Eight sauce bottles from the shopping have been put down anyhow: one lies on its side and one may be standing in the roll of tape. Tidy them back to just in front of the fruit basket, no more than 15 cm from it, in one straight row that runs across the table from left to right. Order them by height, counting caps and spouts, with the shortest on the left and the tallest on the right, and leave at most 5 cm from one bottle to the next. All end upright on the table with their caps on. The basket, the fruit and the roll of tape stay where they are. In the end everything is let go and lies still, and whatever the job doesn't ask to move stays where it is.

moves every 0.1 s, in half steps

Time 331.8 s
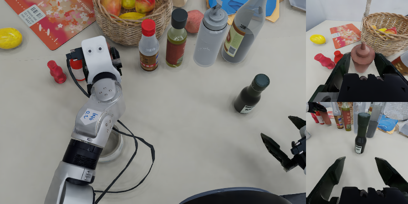C568 R563650297454544578586500551069e599593240 L470647341475539589596498528049e467631256

L498526497
L499524496497502505490
L498518497497502505490
L500512497
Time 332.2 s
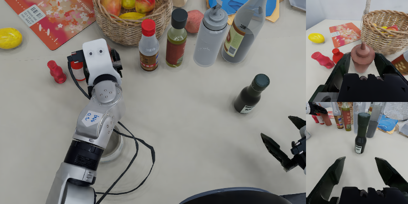C568 R563650297454544578586500551069e599593240 L470649341475539589596498528049e467631255

L498512497
L499510496
L500508497
L499506498
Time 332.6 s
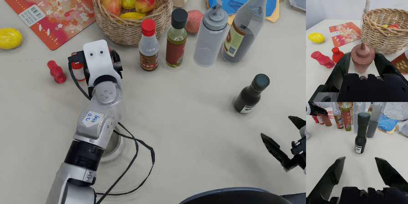C568 R563650297454544578586500551069e599593240 L470650341475540588596499527049e467631255

L499504498
L499504498
L499504498
L499504498
L499504498
L499504498
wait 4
L499502498500500500514
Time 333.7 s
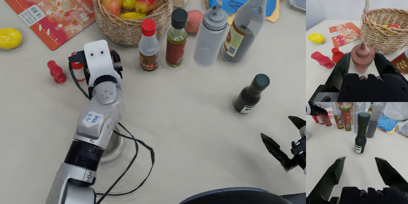C568 R563650297454544578586500551069e599593240 L470650341475539589596500527050e467631255

L499502498500500500511
L500502500500500500507
hold
hold
L503496500
L503496500
L503496500
L504496502
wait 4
L505490481
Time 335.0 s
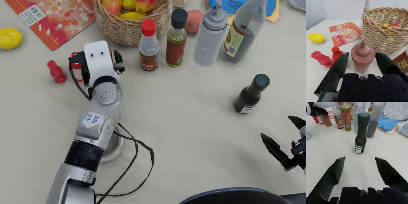C568 R563650297454544578586500551069e599593240 L470650340475539589596501527059e467632255

L510484461
L521482453499504498500
L528482455499508498500
L534486463497512500500
